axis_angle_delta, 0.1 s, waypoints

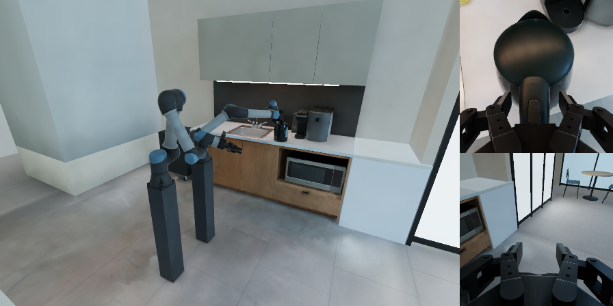R 483 36 251, 84 40 -36, 43 -90 2, 45. L 423 1134 187, 14 50 -86, 96 -29 -1, 62. Camera 1116 -1266 796, -45 82 -36, 88 48 0

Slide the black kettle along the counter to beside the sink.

right position: -0.1 0.0 0.0; rotation: 0.65 0.68 -0.35 0.1; gripper: 4.6
left position: -0.4 -1.9 3.7; rotation: 0.38 -0.91 -0.17 0.4; gripper: 6.2
